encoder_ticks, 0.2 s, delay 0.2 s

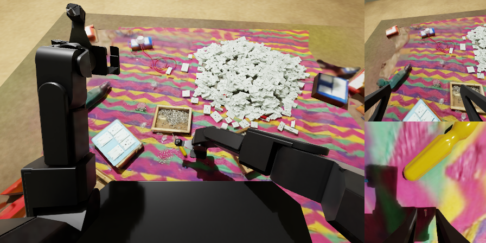R joints -33 6 76 -44 -22 26 49, 463 -44 17, 0 1 -100, 98 -19 0, 26. L joints 17 -11 1 112 4 -1 -73, 604 266 446, 83 9 -55, 1 -99 -15, 99. Torso joints 329. Base. Camera 219 24 751, 49 1 -87, 0 -100 -1
1674,2120,2918,1551,1801,2348,2610,26,2244,1920,2059,3327,2091,2032,1215,99,329,0,0,2048

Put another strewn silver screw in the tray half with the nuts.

1675,2112,2921,1572,1806,2346,2597,0,2244,1920,2059,3327,2091,2032,1215,99,329,0,0,2048
